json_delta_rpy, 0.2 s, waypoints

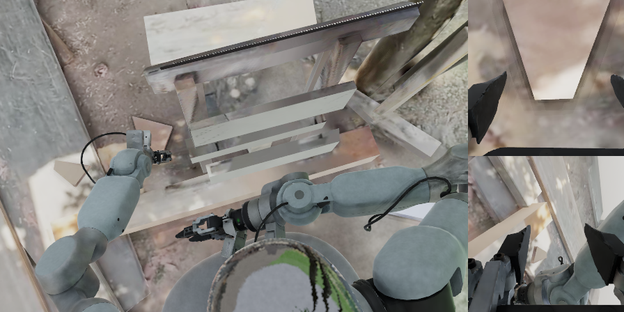R 226 104 395, 11 86 -50, 29 46 84, 49. L 550 143 44, 32 -12 -94, -35 -94 0, 91. Camera 122 25 1492, 22 -8 -97, -36 -93 0

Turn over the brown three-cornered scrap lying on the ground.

{"right": {"position": {"x": 0.2, "y": -0.2, "z": -0.1}, "rotation": {"roll": -0.1, "pitch": 0.0, "yaw": 0.0}, "grip": 0.54}, "left": {"position": {"x": -1.0, "y": 2.0, "z": -18.5}, "rotation": {"roll": 0.4, "pitch": 0.2, "yaw": -0.1}, "grip": 1.00}}
